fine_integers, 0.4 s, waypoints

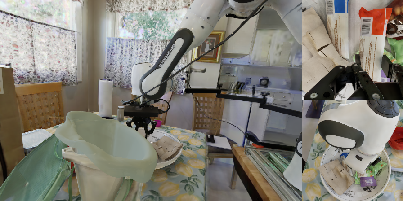R 551 -201 75, -7 -3 -100, 99 11 -7, 40. Camera 419 466 408, 15 -97 -21, -98 -17 8
55071,-20119,7474,-20738,-23156,1013,4037

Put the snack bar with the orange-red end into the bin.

53692,-19748,10866,-20564,-22949,1048,66
